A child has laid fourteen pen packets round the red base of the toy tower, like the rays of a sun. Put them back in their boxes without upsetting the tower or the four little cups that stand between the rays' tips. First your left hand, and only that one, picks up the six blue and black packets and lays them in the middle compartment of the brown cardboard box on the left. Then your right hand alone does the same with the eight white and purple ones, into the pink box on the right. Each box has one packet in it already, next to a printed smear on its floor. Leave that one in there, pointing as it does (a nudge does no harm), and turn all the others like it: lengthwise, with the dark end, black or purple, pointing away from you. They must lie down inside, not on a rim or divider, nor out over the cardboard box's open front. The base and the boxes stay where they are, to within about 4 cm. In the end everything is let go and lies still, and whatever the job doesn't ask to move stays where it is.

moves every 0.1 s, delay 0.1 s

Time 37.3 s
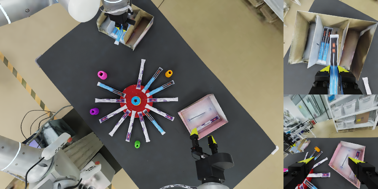C587 R560665222509564577583537459085e507572087 L475691344499600498592500462016e378583281

L504501520501509499490
L502502517501506500490
L503502516501506499490
L503502514501505499490
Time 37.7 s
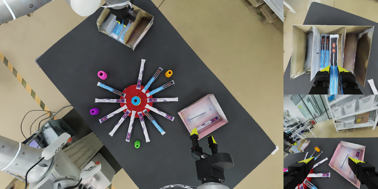C587 R560665222509564577583537459085e507572087 L476692350500600499587500450016e379586284

L501503512
L501503510
L502503508
L501502507
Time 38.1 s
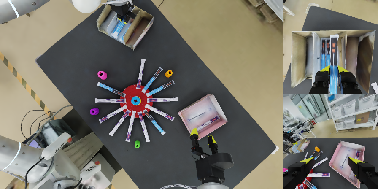C587 R560665222509564577583537459085e507572087 L477693354500600500586500449016e380589286

L501502506
L501502506
L501502506
L501501505
